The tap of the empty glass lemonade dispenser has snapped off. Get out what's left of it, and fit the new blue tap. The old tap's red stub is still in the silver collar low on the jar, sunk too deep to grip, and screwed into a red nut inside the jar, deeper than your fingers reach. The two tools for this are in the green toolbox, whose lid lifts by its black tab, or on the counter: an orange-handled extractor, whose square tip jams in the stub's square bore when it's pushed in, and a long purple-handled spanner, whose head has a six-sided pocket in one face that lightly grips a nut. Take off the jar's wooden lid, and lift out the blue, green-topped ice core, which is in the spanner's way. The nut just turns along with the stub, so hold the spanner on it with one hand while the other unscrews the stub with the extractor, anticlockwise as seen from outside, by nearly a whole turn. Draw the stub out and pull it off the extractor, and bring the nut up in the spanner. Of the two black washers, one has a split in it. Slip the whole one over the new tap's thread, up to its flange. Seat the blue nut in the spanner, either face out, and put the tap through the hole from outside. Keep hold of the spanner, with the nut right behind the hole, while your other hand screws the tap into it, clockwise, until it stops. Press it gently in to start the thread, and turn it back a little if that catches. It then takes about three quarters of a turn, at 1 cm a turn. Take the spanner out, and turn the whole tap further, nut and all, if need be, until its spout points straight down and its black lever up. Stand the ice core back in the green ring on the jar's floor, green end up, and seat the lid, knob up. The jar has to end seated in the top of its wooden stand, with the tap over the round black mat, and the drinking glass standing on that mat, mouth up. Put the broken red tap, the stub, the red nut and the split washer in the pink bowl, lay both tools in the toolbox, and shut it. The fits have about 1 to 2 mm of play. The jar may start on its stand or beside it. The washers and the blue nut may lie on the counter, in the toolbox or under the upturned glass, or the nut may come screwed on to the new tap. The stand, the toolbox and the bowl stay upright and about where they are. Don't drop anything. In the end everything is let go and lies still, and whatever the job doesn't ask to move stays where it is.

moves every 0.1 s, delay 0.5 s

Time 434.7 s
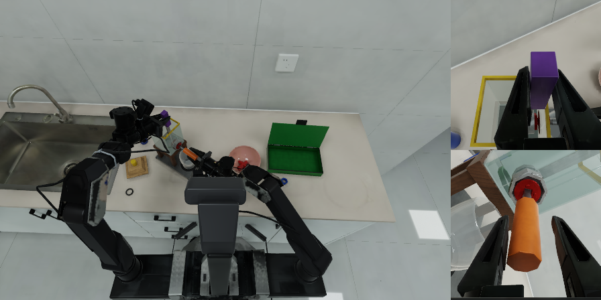C559 R462711377418493556530411534029 L447667390553533578583500444018

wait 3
R499499500515501490490
R500500500531503480490
R500500500536503477490 L499500500
R500500499536503477490
R500499500536503476490
R500499500536503477490 L499500500
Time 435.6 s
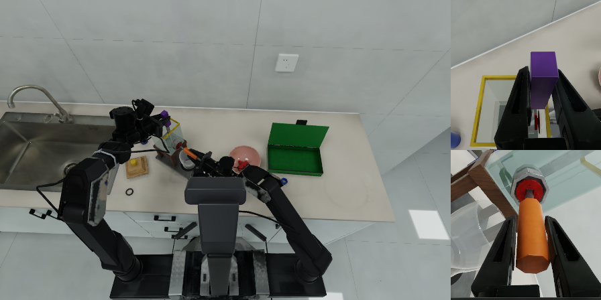C559 R462711377417494556527408528023 L447667390553533578583500444018

R499500500536503477490
R499500500536503476490
R500499500520502486490
R500500499504500497490
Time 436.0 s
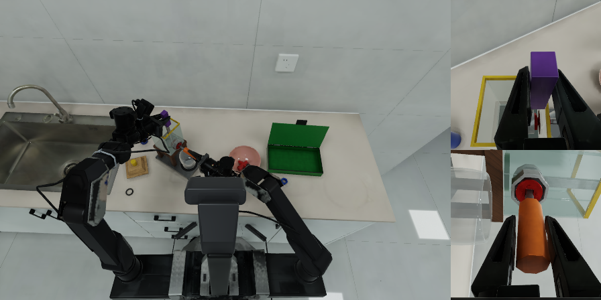C559 R462711377418493556496402482023 L447667390553533578583500444018

hold
hold
L497500502
L495501504
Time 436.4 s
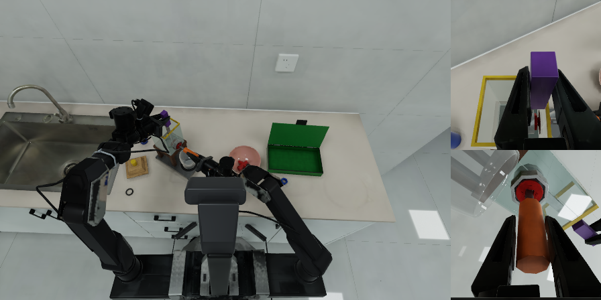C559 R462711377418493556463430438023 L447667390553533578583500444018

L495501504
L494500505
L493500505
L494500505
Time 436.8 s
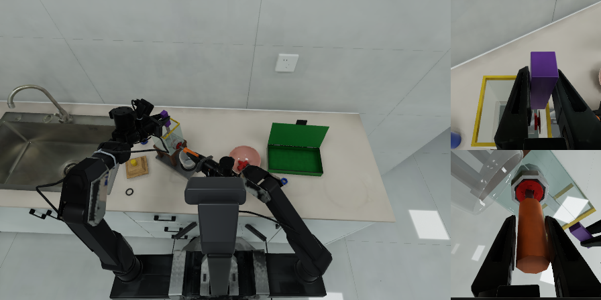C559 R462711377418493556463430438023 L447667390553533578583499444018

L494500504
L494500504
L494500504
L497500503
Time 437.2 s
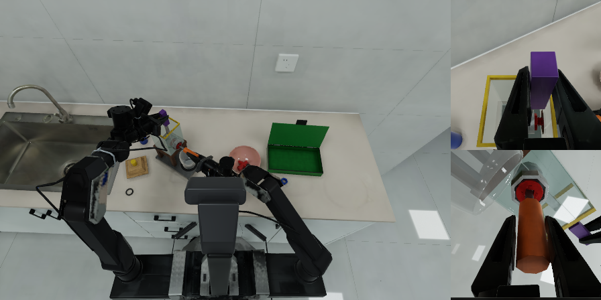C559 R462711377418493556464430439023 L445667392553533578583499444018

L498499501
hold
hold
hold
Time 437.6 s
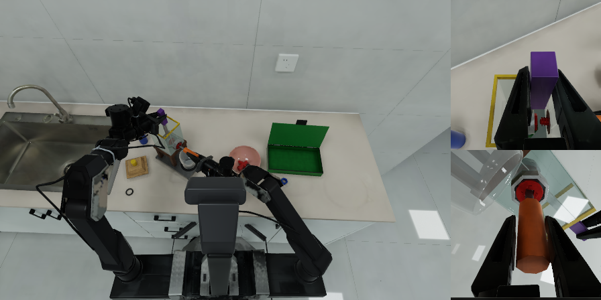C559 R462711377418493556464430439023 L443668393553534578583498444018

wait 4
R500500500500500500522 L499489500
R500500501500500500522 L499479500
R506501496499500498519 L499466502
R512501492497500496500 L499460503
R513500493497500496500 L499468503
R519497491496501497500 L499470502
